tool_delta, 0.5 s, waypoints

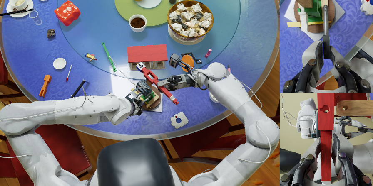R 73 870 367, -98 0 -19, 0 100 -2, 19. L -11 983 313, 38 86 33, 66 -1 -75, 10. Camera 1139, -1 93 36, 100 1 0

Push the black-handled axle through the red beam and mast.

R500500507500500499481 L500500500500500500490
